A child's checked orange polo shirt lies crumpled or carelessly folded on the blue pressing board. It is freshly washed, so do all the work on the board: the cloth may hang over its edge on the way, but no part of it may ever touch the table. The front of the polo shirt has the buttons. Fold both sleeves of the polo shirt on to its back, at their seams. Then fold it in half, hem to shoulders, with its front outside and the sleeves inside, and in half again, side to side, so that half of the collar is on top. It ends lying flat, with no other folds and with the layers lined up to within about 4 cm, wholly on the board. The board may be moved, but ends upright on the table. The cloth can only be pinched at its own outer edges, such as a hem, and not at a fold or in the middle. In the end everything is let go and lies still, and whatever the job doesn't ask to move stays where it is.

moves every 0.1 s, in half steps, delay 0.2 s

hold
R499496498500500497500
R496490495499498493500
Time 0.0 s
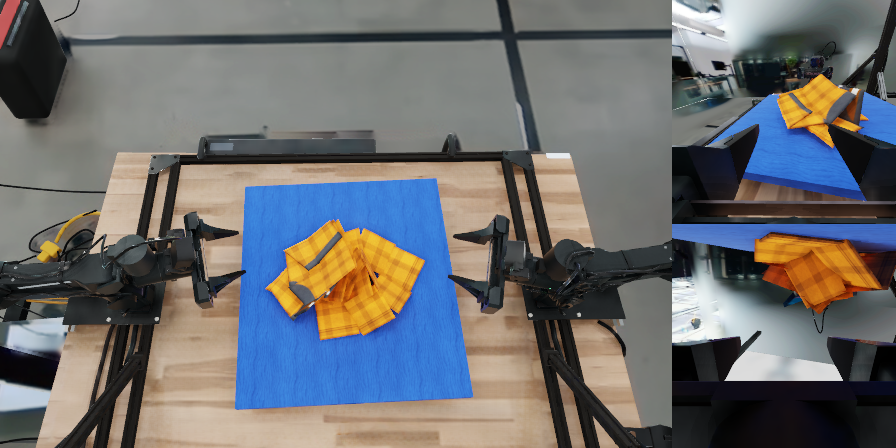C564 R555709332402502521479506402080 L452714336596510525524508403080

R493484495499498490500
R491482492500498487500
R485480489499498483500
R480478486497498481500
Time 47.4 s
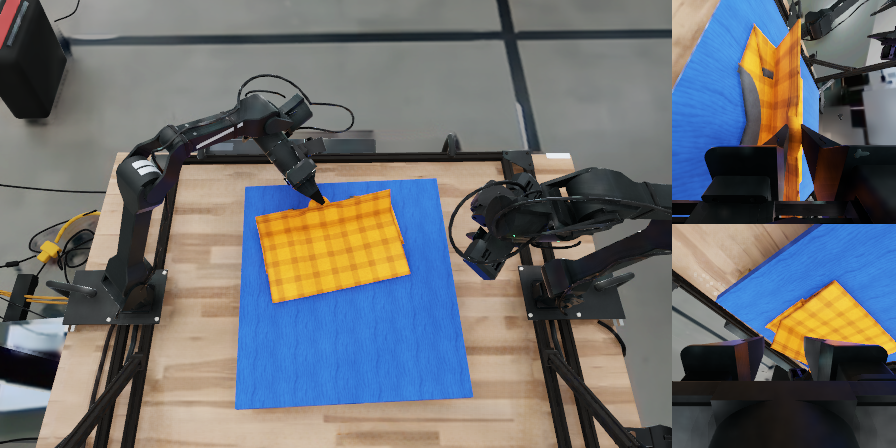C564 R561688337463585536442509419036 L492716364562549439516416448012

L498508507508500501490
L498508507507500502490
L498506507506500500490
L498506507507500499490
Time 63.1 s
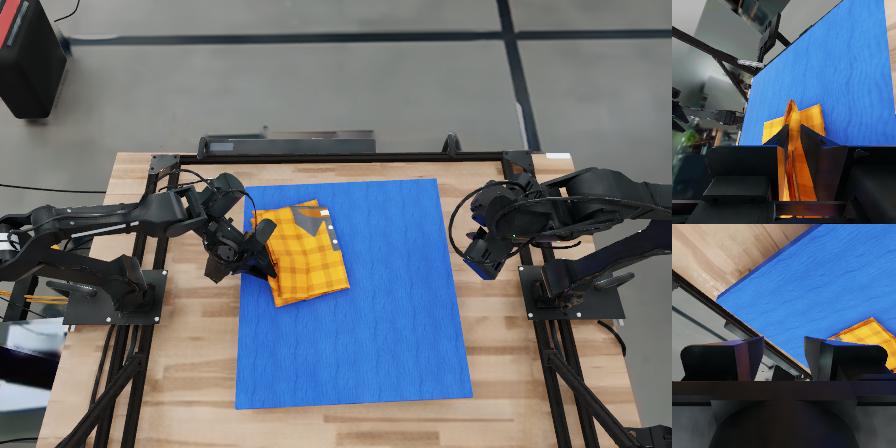C564 R561688337463585536442509419036 L469718323571551452435575483012

hold
L501498502500500500525
L501498502500500500525
L500498500500500500520
hold
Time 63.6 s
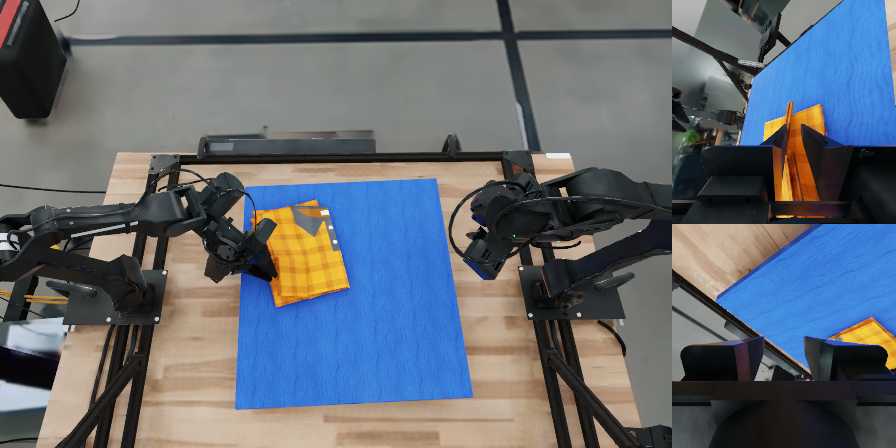C564 R561688337463585536442509419036 L469717323572551453436575483024

L472482498498498504500
L444464496495494507500
L431456493492492509500
L431454493493492511500
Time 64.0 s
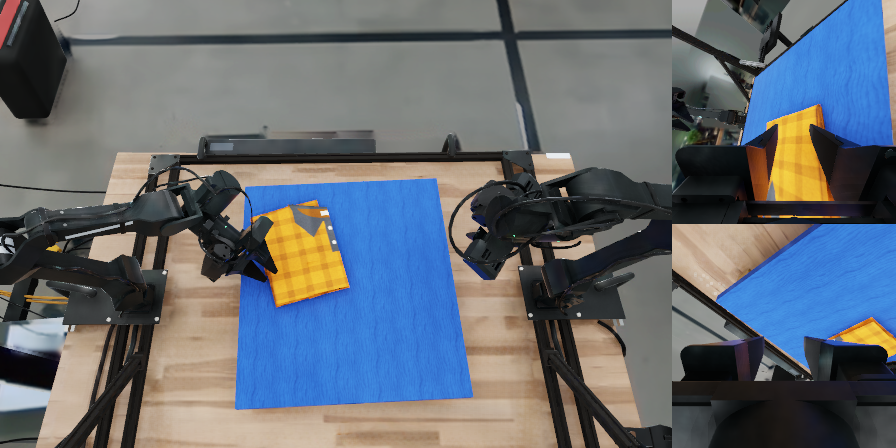C564 R561688337463585536442509419036 L465715323572552453435574482035

L432452495493490511500
L430454494493488511500
L458472497497492505500
L487490498
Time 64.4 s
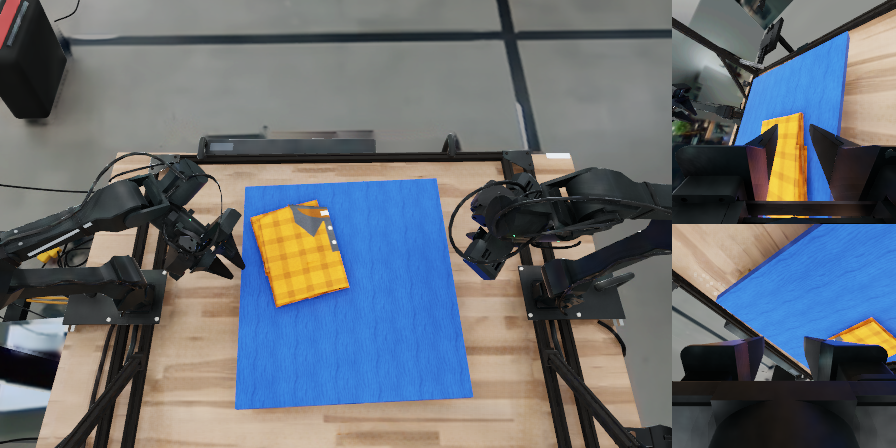C564 R561688337463585536442509419036 L451706322571555455431568474035

hold
hold
hold
hold
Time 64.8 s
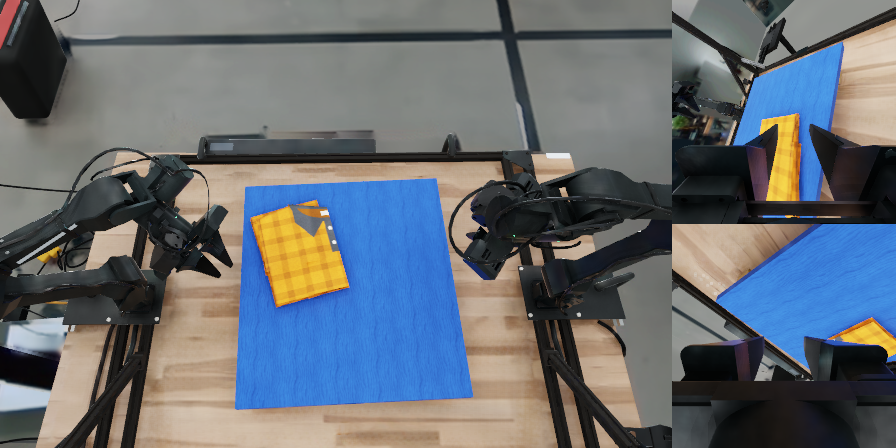C564 R561688337463585536442509419036 L448703322571555456431567472035

hold
hold
hold
hold
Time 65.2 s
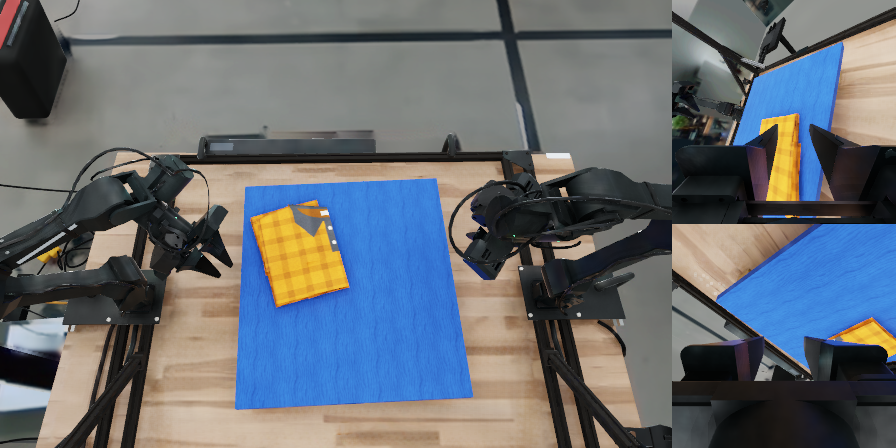C564 R561688337463585536442509419036 L448703322571555456431567472035

hold
hold
hold
hold
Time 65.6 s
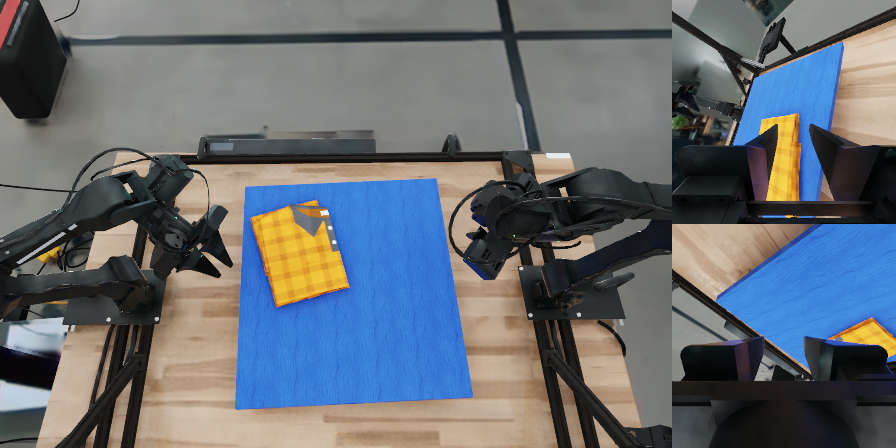C564 R561688337463585536442509419036 L448703322571555456431567472035

hold
hold
